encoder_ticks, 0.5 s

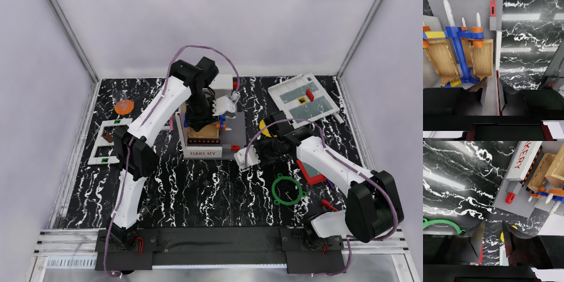R joints 25 79 53 -39 -25 -88, 268 -133 113, 17 53 -83, 83 37 41, 39. L joints -35 126 136 -92 13 55, 341 65 198, -1 -26 -97, -100 1 1, 26. Camera -183 11 959, 52 1 -86, 0 -100 -1
2338,2949,2652,1603,1765,1045,39,1646,3480,3594,997,2195,2675,26

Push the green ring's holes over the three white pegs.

2434,2889,2682,1356,1954,1200,39,1646,3480,3594,997,2195,2675,26
